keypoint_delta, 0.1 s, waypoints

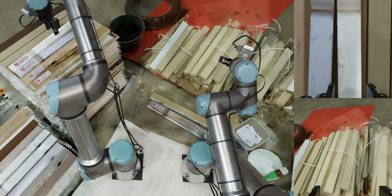R 373 972 801, 15 70 70, 92 15 -36, 88. L -463 914 973, 0 100 0, -77 0 64, 52. Camera 1418, -2 84 54, 100 2 0

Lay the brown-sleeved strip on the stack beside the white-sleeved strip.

R499501500502499501501499499 L499488501485500510515499486
